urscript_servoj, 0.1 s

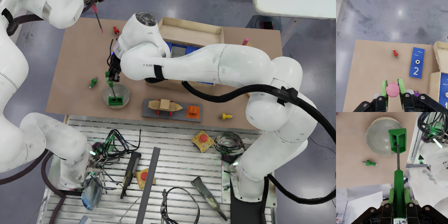R joints 34 10 31 -106 22 136 136, 253 239 235, -16 48 -86, -98 -14 11, 19. L joints -20 -34 1 -128 22 124 -36, 490 312 396, 54 12 -84, 20 -98 -1, 19. Camera -248 -25 1162, 37 1 -93, 8 -100 1
servoj([0.5884, 0.1689, 0.5387, -1.8484, 0.3889, 2.3650, 2.3701]) # right
rq_move(196) # right
servoj([-0.3487, -0.5913, 0.0216, -2.2362, 0.3878, 2.1611, -0.6309]) # left
rq_move(197) # left

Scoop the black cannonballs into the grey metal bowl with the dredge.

servoj([0.5681, 0.2347, 0.5330, -1.7676, 0.4214, 2.2822, 2.3475]) # right
rq_move(254) # right
rq_move(254) # left
